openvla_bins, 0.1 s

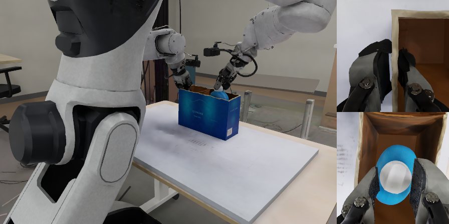R 198 -100 972, -45 66 60, 61 -27 75, 33. L 83 -84 1106, 31 75 59, 71 22 -67, 3. Camera 416, 0 -95 -33

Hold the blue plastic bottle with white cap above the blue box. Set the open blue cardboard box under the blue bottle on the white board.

128 128 128 128 128 128 0 128 128 128 128 128 128 0
